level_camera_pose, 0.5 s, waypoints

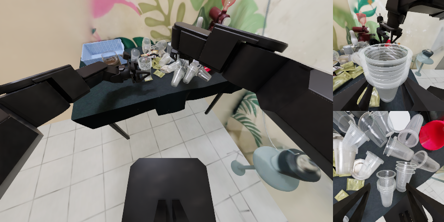R 98 345 538, 15 94 32, 91 -1 -41, 79. L -103 358 470, 95 7 30, 31 0 -95, 53. Base. Camera 454, 1 86 51, 100 -1 0
R525586384515594532591499459079 L474589368595507530531500405053 B500500500

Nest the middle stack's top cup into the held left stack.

R523587384515594531591499459079 L474589368595506531531500405046
